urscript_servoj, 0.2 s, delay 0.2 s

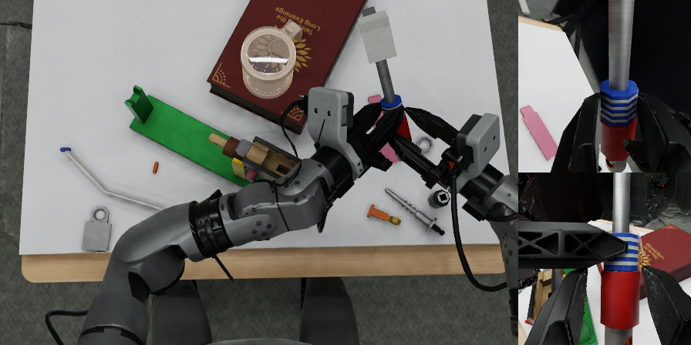R joints 0 -60 -3 -4 66 17 40, 309 -197 247, 70 70 -16, 66 -71 -24, 40. L joints -60 4 -59 9 -92 2 41, 325 -179 254, 65 -71 -27, -42 -63 65, 25. Camera 125 -11 952, 18 -1 -98, -4 -100 0
servoj([-0.0015, -1.0503, -0.0586, -0.0674, 1.1593, 0.3036, 0.7010]) # right
rq_move(131) # right
servoj([-1.0544, 0.0616, -1.0242, 0.1522, -1.6042, 0.0333, 0.7205]) # left
rq_move(178) # left

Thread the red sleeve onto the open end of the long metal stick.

servoj([0.1103, -1.0893, -0.1396, -0.0690, 1.1866, 0.2714, 0.7684]) # right
rq_move(127) # right
servoj([-1.0578, 0.0619, -1.0187, 0.1469, -1.6084, 0.0412, 0.7212]) # left
rq_move(255) # left
